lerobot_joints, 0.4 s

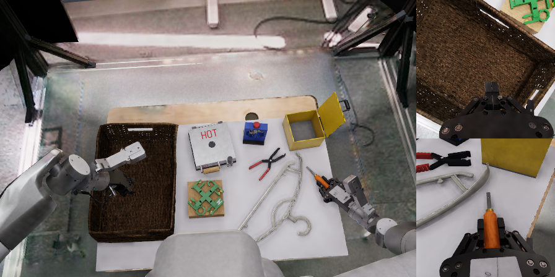R joints 42 69 -117 -69 84 -52 19, 368 -394 16, 78 48 -39, 52 -85 0, 18. L joints -112 77 122 -122 -63 50 -28, 353 212 216, 21 -37 -91, -87 -50 0, 0. Camera 14 -5 1238, 41 -1 -91, -7 -100 -2
{"right_j1.pos": 42.4, "right_j2.pos": 69.3, "right_j3.pos": -117.0, "right_j4.pos": -68.6, "right_j5.pos": 83.5, "right_j6.pos": -52.1, "right_j7.pos": 19.1, "right_grip.pos": 25, "left_j1.pos": -112.1, "left_j2.pos": 76.8, "left_j3.pos": 122.1, "left_j4.pos": -121.6, "left_j5.pos": -63.3, "left_j6.pos": 50.0, "left_j7.pos": -28.4, "left_grip.pos": 0}

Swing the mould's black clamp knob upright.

{"right_j1.pos": 42.5, "right_j2.pos": 69.3, "right_j3.pos": -116.8, "right_j4.pos": -68.5, "right_j5.pos": 83.5, "right_j6.pos": -52.0, "right_j7.pos": 19.2, "right_grip.pos": 40, "left_j1.pos": -112.1, "left_j2.pos": 76.8, "left_j3.pos": 122.1, "left_j4.pos": -121.6, "left_j5.pos": -63.3, "left_j6.pos": 50.0, "left_j7.pos": -28.4, "left_grip.pos": 0}
